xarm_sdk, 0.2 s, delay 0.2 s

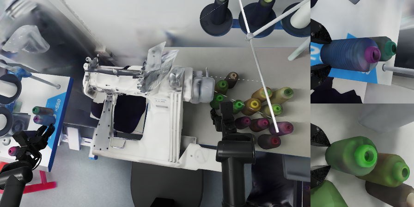R 464 -330 27, 56 8 -82, 15 -99 0, 36. L 355 625 22, 74 13 -66, 18 -98 1, 39. Camera 296 -195 1051, 19 18 -97, 5 -98 -17
right.set_servo_cartesian([464.4, -329.8, 26.6, 179.8, -34.4, 8.6])
right.set_gripper_position(288)
left.set_servo_cartesian([354.6, 625.3, 21.5, 179.1, -48.5, 10.9])
left.set_gripper_position(314)

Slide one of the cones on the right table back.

right.set_servo_cartesian([502.3, -322.2, 29.7, 179.8, -34.8, 8.6])
right.set_gripper_position(281)
left.set_servo_cartesian([388.8, 629.3, 22.7, 179.3, -48.7, 10.8])
left.set_gripper_position(313)
